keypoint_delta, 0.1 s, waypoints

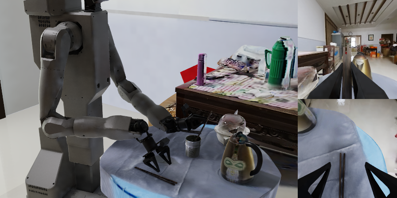R 69 849 1416, 54 72 -44, -62 0 -78, 89. L 292 722 1663, 83 -37 -42, -45 0 -89, 21. Camera 941, 0 34 94, 100 0 0

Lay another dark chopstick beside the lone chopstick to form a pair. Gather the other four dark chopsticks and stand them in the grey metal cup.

R501499500501502502494502496 L497507499491502480510502518
